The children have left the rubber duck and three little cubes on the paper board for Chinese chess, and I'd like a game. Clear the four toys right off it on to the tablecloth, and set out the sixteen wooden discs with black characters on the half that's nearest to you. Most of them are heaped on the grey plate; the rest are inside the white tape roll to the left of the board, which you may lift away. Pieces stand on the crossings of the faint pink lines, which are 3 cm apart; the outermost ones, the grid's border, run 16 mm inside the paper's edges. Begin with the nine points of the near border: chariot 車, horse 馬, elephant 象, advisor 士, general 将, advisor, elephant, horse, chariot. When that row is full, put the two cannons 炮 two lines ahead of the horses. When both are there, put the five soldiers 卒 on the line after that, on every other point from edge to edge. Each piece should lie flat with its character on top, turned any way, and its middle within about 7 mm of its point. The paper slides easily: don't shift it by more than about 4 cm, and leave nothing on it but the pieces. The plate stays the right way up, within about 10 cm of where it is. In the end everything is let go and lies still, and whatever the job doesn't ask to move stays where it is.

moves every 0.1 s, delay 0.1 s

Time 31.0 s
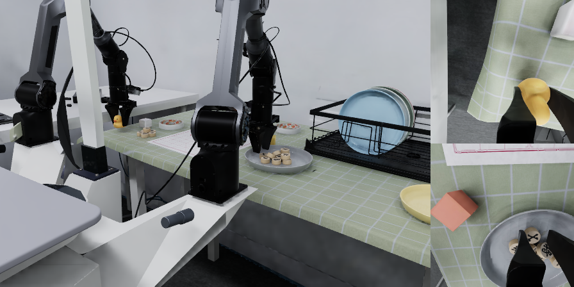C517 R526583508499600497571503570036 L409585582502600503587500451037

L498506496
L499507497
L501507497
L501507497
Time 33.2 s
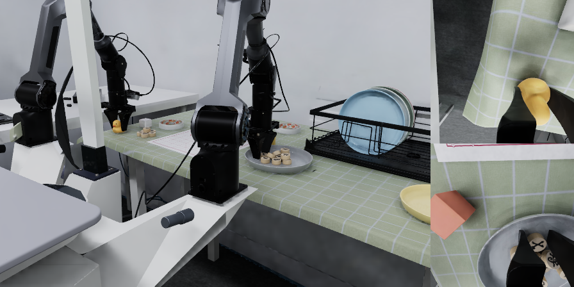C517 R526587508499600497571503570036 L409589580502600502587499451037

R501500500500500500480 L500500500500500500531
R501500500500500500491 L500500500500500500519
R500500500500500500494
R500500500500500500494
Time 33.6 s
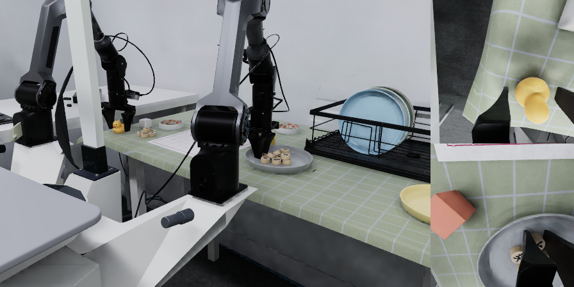C517 R526588508499600497571503570023 L409589580502600502587499451067

R501500500500500500494
R501500500500500500504
R502489503502500500500 L501490502
R503477507503500499500 L502479504
R503462506 L501464504
R502450505 L501453503
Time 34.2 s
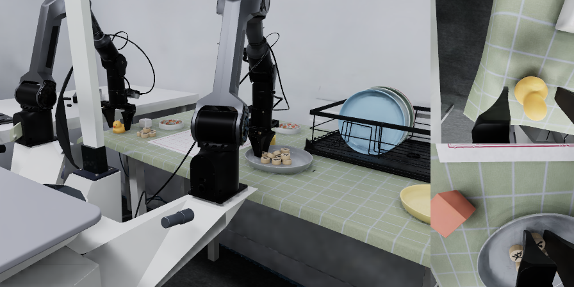C517 R526585508499600498571502571023 L409587580502600501587499451067

R487458507 L512460497
R473472510 L524472492501500500500
R476484508 L521484493
R472491509500502500500 L526491491501500500467
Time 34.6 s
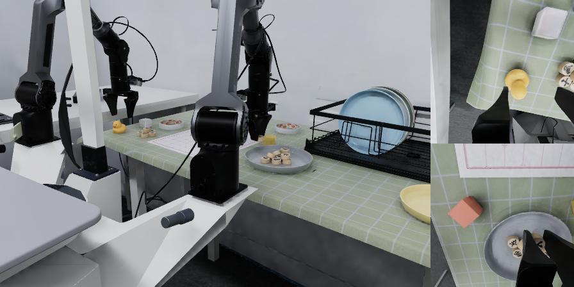C517 R522575510499600499570501571023 L413577579503600501587498451067

R468494511 L532494489500500501467
R473494510500503500500 L529495491500500501481
R469494511 L529498491
R466496512 L529501490
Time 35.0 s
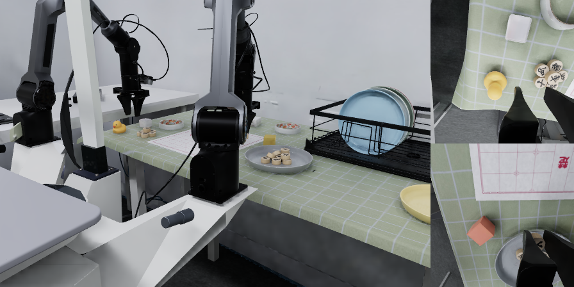C517 R511574513499600499571502571023 L423575576504600501587498451035

R466497512500502500500 L528502491500499501500
R463499512 L526504493501499500500
R462500513 L524506495
R462500513500502500500 L523507497502499500500
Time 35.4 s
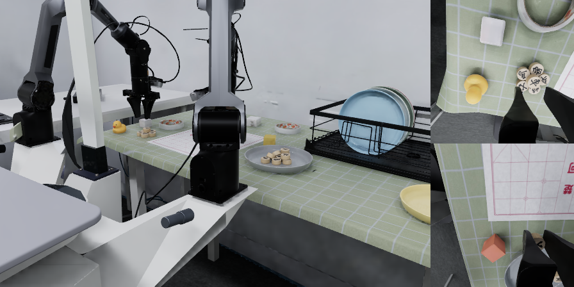C517 R499574517498600499571502570023 L432577572503600501587498451035

R462501513 L514509498
R461502513 L504511499501500501500
R465503512500502500500 L499511500
R465505512 L496511499
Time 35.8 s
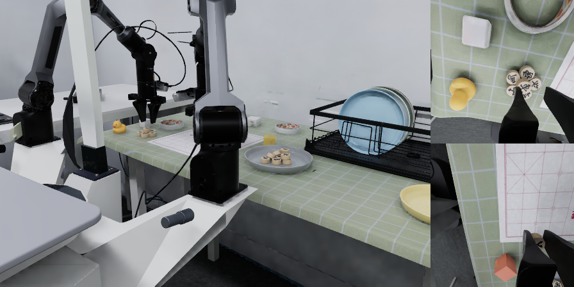C517 R486576521498600499572502569023 L436580570503600501588498452035

R464507512500503500500 L495510500
R472506510 L496507501
R477507510 L498504502
R480508510501501499500 L499502502
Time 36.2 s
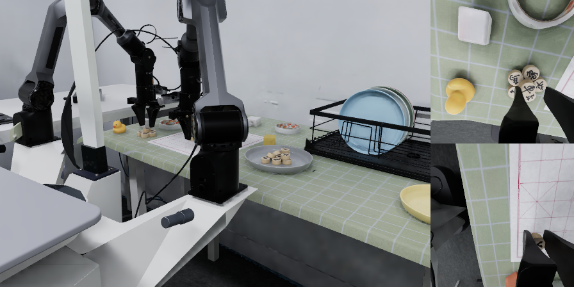C517 R475579524497600499573503568023 L435583569503600500588498452035

R482509510502501500500 L499501502
R486506508 L499501502
R493506504 L499501502
R498505503501501499500
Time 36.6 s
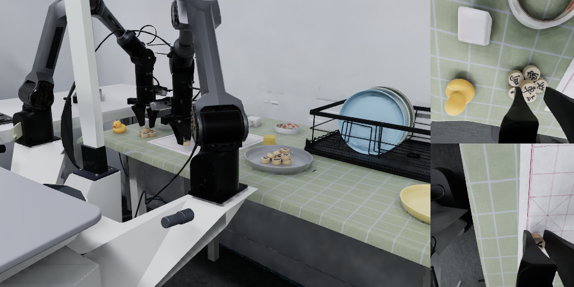C517 R470583525498600497573503568023 L435584570502600501588498452035

R500505501
R502506498
R502505499
R502505498
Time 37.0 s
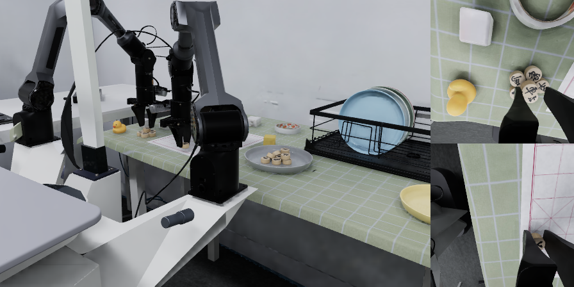C517 R470585525498600498574503568023 L435584570502600501587499451035

R502506498500501499500
R502506497
R501504499
hold
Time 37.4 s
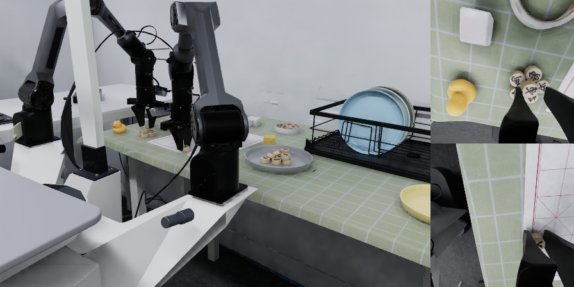C517 R470587524498600497574503567023 L435584570502600501587499452035

hold
hold
hold
hold
hold
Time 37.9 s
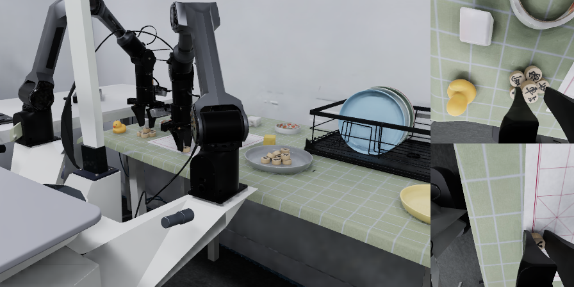C517 R470588524499600498574503567023 L435584570502600501587499452035

hold
hold
L500505500
L500510500
L500510500
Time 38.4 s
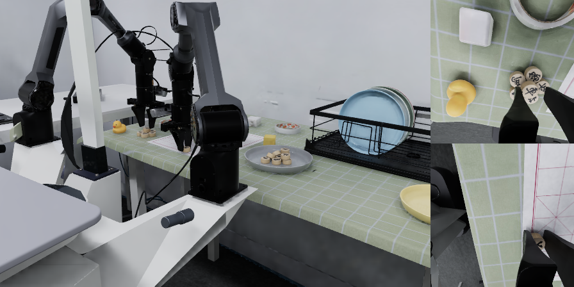C517 R471588524499600498574502567023 L435584570502600501587499452035

L499508499
L498505498
L497503497
R500499500499500500516 L497502497499499500481
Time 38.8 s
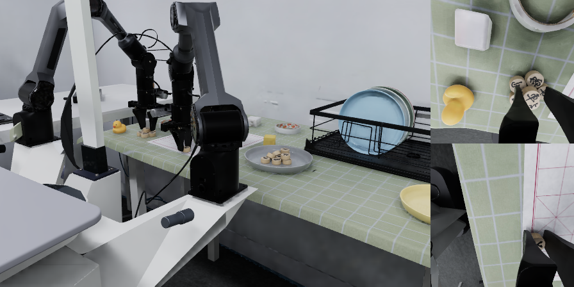C517 R471588524499600498574502567023 L435586571502600502587499452035

R500499500499500500516 L497502497499499501481
R500500500499500500509 L498501498500499500491
L499501498500500500494
L499501499500500500494
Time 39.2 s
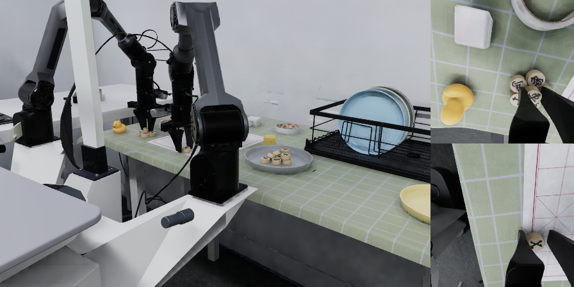C517 R471588524499600498574502567037 L435587570502600502588499452023

L499501499499500500494
R500486502501500501500 L500489500500500500504
R500474502 L502478501
R510467500500503499500 L508480488500501500500
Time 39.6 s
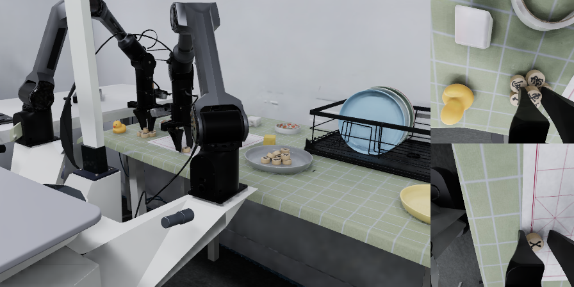C517 R470587524499600497574502567037 L435586570502600502588499452023

R520462498500506497500 L515485476501502499500
R531468493498508495500 L521491467501503498500
R539475489497508494500 L521495462
R533483490497506495500 L517496472
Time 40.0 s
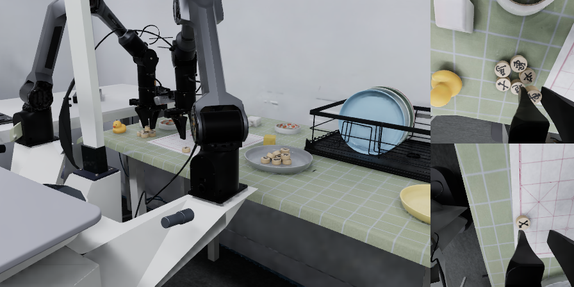C517 R476577523502600496577501563037 L438583562502600501587499450023

R535486490497506495500 L516499477501501499500
R539487488497506495500 L515502479501501499490
R537488488497505496500 L513503482
R540489488498505496500 L508505489501501499504
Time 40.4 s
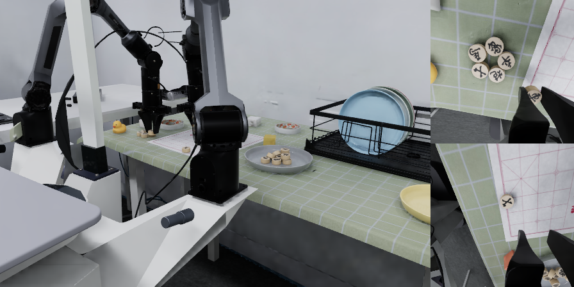C517 R486573521506600492581499558037 L443584553501600500586499449023

R542490488498505496500 L504507496
R542491488498505496500 L501508499
R544492487497505495500 L500508500
R545493486497505495500 L500507501
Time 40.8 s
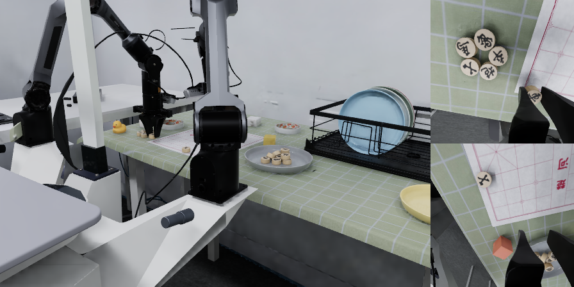C517 R497571519509599490584497553037 L443586550502600501586499449023

R543494486497504495500 L500507502
R544495487498504495500 L501504502
R546496489500505495500 L502502502
R539496491500504495500 L502500502
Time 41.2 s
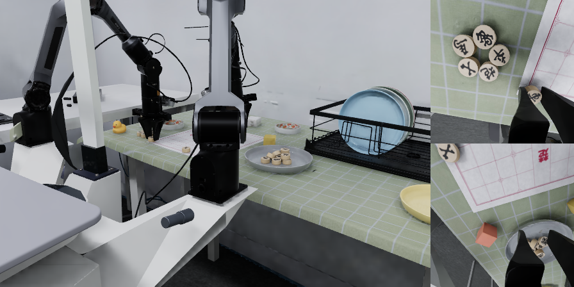C517 R512570516514598487588494548037 L443589550502600501586499449023

R540498491499505495500 L502500502
R540499491498505495500 L502499502
R533500492498504496500 L502499502
R530502493497504496500 L502499502
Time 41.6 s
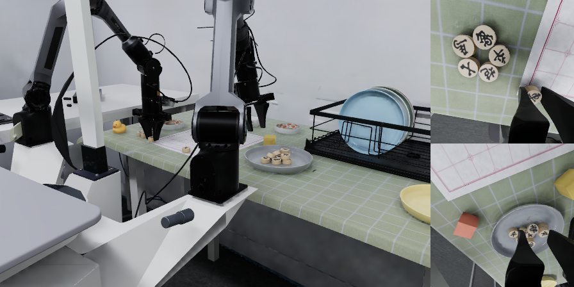C517 R525570514518597485590490542037 L443589550502600501586499449023

R527503493496504496500 L502499502
R526503493496504497500 L502499501
R522502493497504497500 L502499501
R514505495498502499500 L502499501
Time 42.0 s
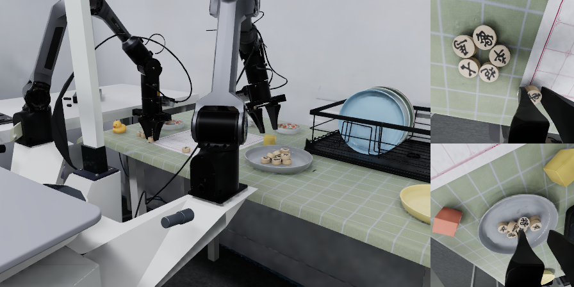C517 R532571513520596481591488539037 L443589550501600501586499449023

R507508497 L502499501
R504509499
R502509499499500500500
R502509498
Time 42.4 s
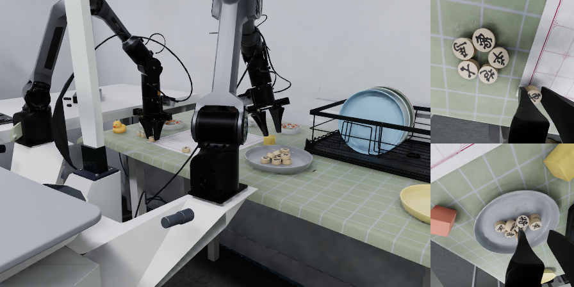C517 R534573512520596479592489538037 L443589551502600501586499449023

R501509496499500500500
R501509495
R501508496
R501506497
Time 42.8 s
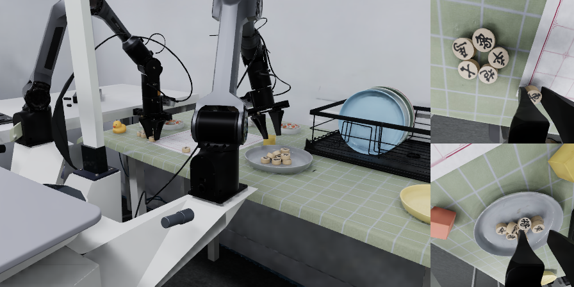C517 R534575511520596478592490539037 L443589551502600501586499449023

R501504497
R502503497
R502503497
R502502498
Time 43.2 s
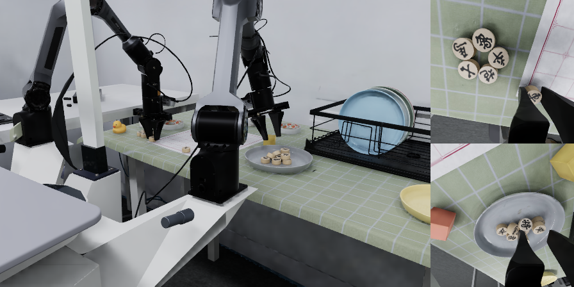C517 R534576511520596478592490539037 L443589551502600501586499449023

R501502498
R501501499
hold
hold
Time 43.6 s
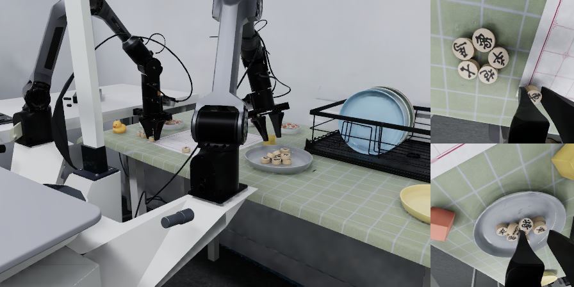C517 R534576511520595478592489539037 L443589551502600501586499449023

hold
R505489495504495504500 L499500500500500500516
R509479490508490509500 L500500500500500500516
R514476481510486512500 L501489501500500500509
R517478477512484513500 L503478502
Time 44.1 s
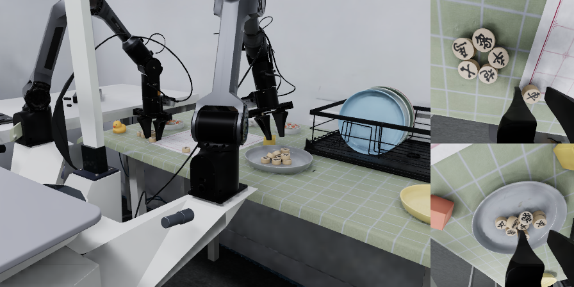C517 R537573507516597481590493543037 L443589551502600501586499449037

R516488476512483513500 L501475516500503500500
R515495479512483513500 L498477529500507500500
R509497488509488510500 L496484527500507500500
R503501496506493506500 L496490530500507500494
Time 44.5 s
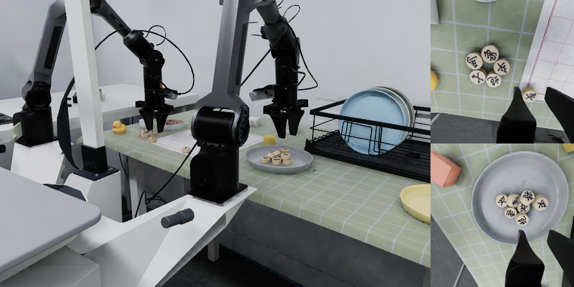C517 R543570498503600494582501557037 L444583557502600502583499445038

R498505500503497502500 L497494534500508500494
R496508501 L497496539500508500500
R497505502 L497498526499506500500
R497504502 L497501522499505501500
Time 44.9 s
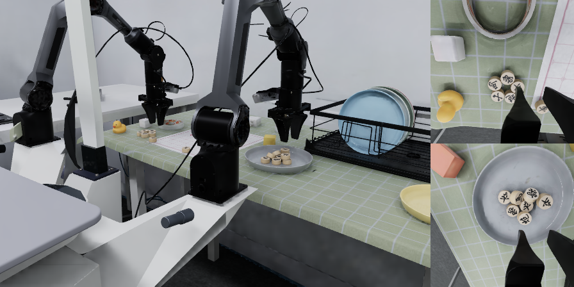C517 R543572496500600497580502559037 L444580569503600503578499438032

R497504502 L498504520499506501500
R496505502500499501500 L499504521499506500500
R496505502 L498503519499505500500
R496503502 L499502512499503500500
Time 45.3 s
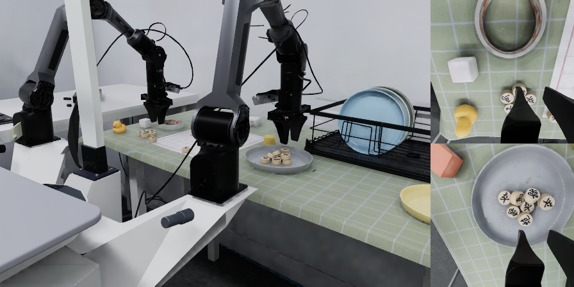C517 R543573496500600497580502559037 L444582576503600502574500432032

R496502502 L499505504
R496501503 L498507498
R496501503 L498509496
R496500503 L497510495
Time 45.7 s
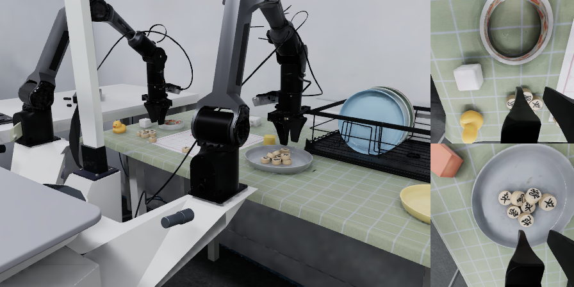C517 R543574496500600497580502559037 L443583579502600502572500431032

R497500503 L498508496
R497500502 L498508497
R498500501 L498509497
L498508496
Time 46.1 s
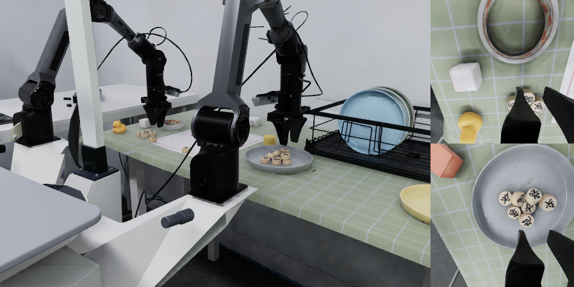C517 R543574496499600497580502559037 L443585578502600502572500431032

L499506497
L499504497
L500502497
L499502498
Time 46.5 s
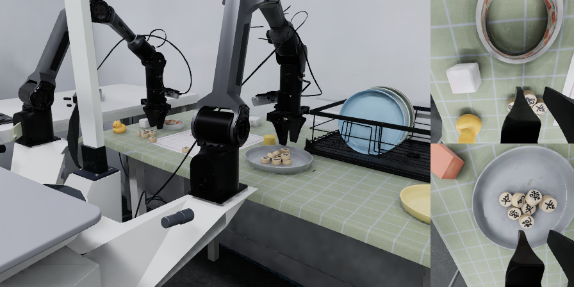C517 R543574497499600497580502560037 L443586578502600502572500431032

L499502498
L500502498
hold
hold
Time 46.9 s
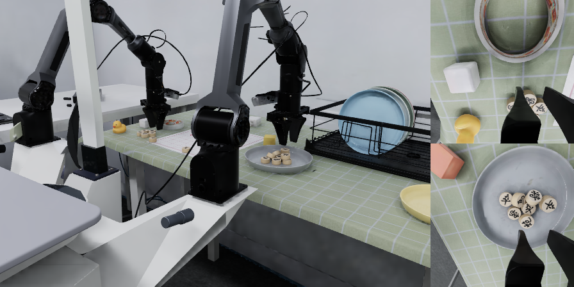C517 R543574497499600497580502560037 L442587577502600501572500431032

hold
hold
R497505502
R495509504501499501500
R495511504
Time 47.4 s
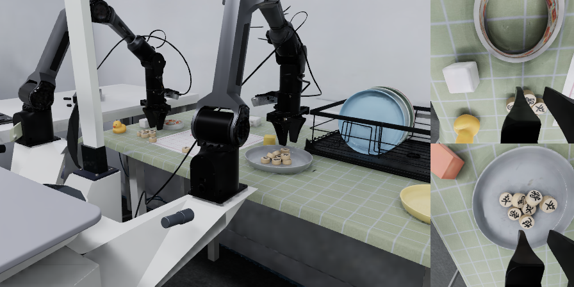C517 R542574497499600497580502560037 L442587577502600501573499431032

R495510504
R498509502
R500509501
R501510500
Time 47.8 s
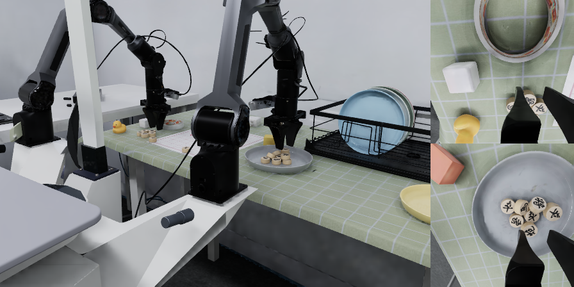C517 R541577498499600498579502561037 L442587577502600501573499431032

R501508499
R500507499
R500504499
R501502500
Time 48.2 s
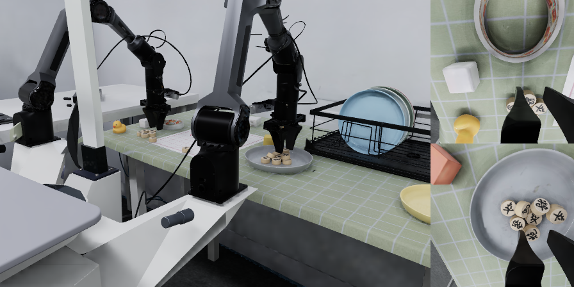C517 R541580498499600498579502561037 L442587577502600501573499431032

R500502500
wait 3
R501504499 L500505500
R501507499 L500510500
R501508500 L500510500
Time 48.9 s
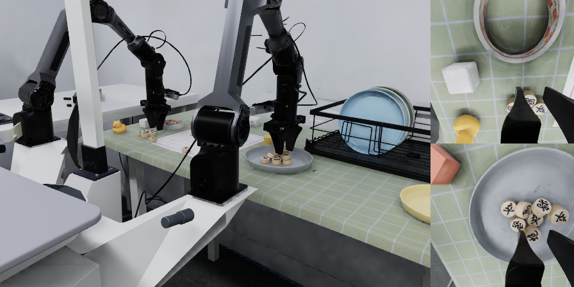C517 R541581498498600498579502561037 L442587577502600501573499431032

R501508500 L500507500
R501506499 L498501497
R501504499 L495497493501500499500
R500503499 L493497491
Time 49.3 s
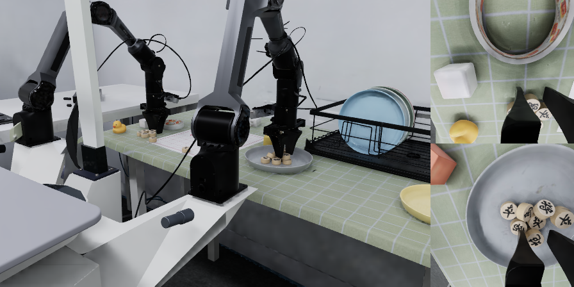C517 R541583498498600498579502561037 L442591576502600500573499431032

R500502499 L494495492
L497496495
L499498497500500500500
R500501499500501500479 L501497499500500500484
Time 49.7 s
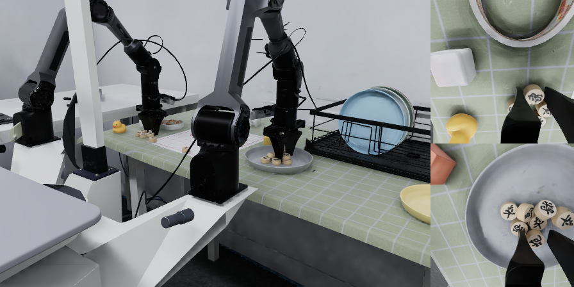C517 R541584498498600498579502561037 L439591574502600500573499431032

R500500499500501500479 L501497499500500500484
R500500499500501500489 L501497499500500500492
R500500500500500500494 L501497499500500500493
R500500500500500500494 L501497499500500500493
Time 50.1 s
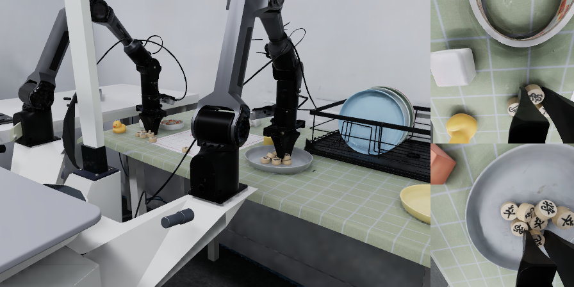C517 R541584498498600498579502561023 L439591574502600501573499431023

R500500500500500500494 L501497499500500500493
R501485501500500500504 L503486501501500499490
R502471503501500499500 L505475504
R499459507 L509475491501500499504
R496452510 L511479478500500500500
R491453514 L516486468500499500500
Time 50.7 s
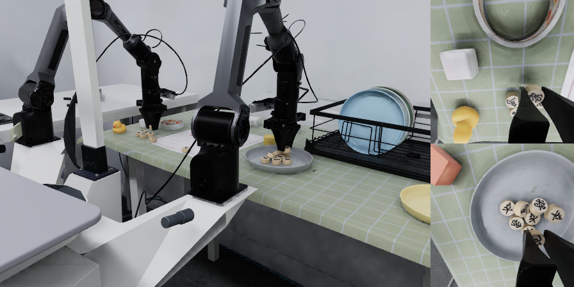C517 R541579498499600498579502561023 L440586574502600501573499431023

R486454516 L518491463500498500500
R489465513 L514495472500498500490
R485471518 L514497472
R480475524500500500500 L516497469500499499504
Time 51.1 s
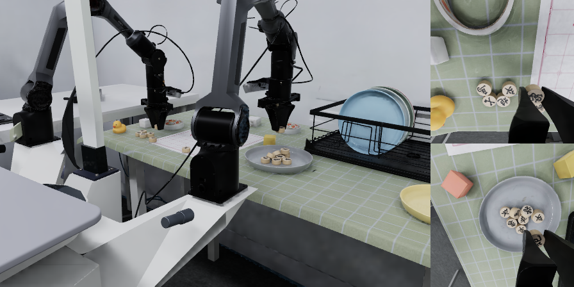C517 R537566504499600499579502561023 L446583562503600501573498432023

R482478523 L515498472
R479489525 L515500472501499500500
R476499528 L514503471500498501490
R477504528 L513505473
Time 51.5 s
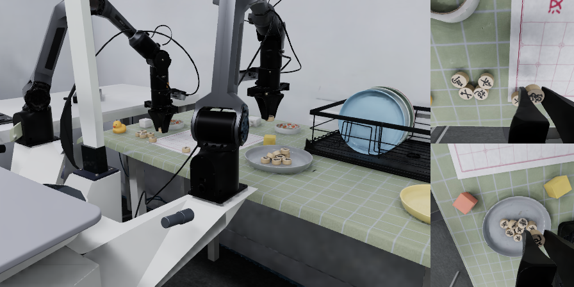C517 R531560511498600500579501561023 L451583554503600500574498432023

R479511528 L512507476500498500504
R482518527501500499500 L513508478
R485520525 L513509481501499500490
R489525523 L506512488
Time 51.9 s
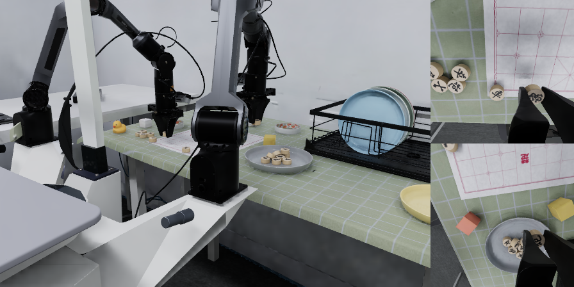C517 R522566520497600498579504561023 L455585544503600500575498434023

R491528522 L500513494501500500504
R494522517 L497512499
R496520512 L496510500501500501490
R498517509 L497507500
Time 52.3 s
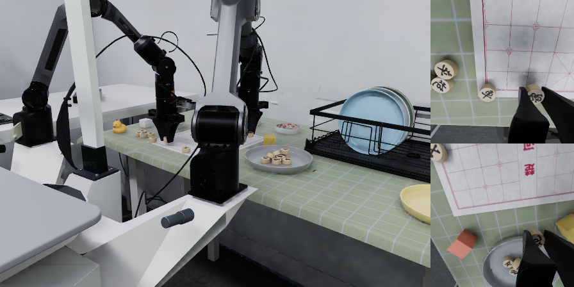C517 R518576524497600498580504560023 L456588541503600500576498435023

R498517507501499499500 L498506501501500501504
R498516504 L498505500
R498511502 L498505500501501500490
R499509501 L498504501
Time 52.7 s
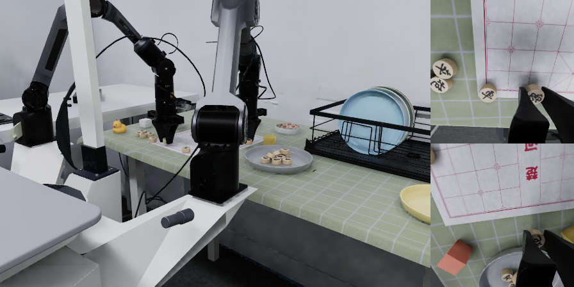C517 R517582526498600498580503560023 L455588541502600500576498435023

R500507500 L499503501501501500504
R501507499 L500502501
R501506499 L500502501501501500490
R501506500 L500502501
